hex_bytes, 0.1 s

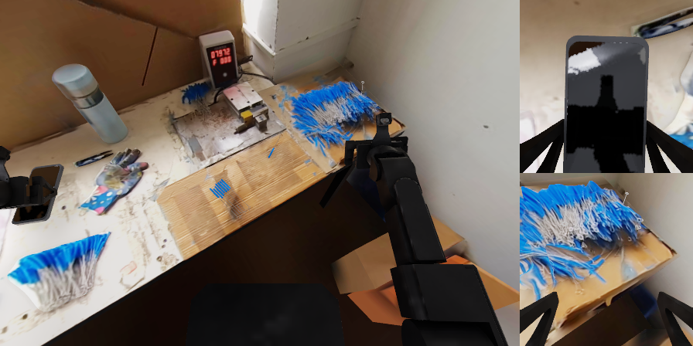R 301 511 392, 10 53 84, 99 -16 -2, 99. L -572 544 249, -5 92 39, 99 -1 16, 80. Base. Camera 600, 0 87 50, 100 0 0

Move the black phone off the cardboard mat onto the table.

8008008008008008000157CA7DA84D8007ED7F14CC800800800
